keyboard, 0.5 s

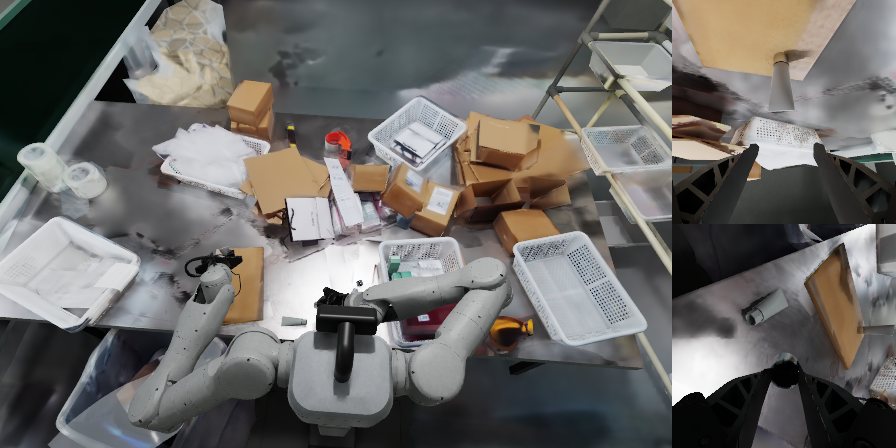R -27 1190 432, -63 73 26, -58 -67 46, 25. L -377 1130 598, -24 59 78, -96 0 -29, 54. Camera 1305, 2 84 54, 100 -2 0

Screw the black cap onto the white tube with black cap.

R> d4 r37 w23 i9 q4 j18 x25
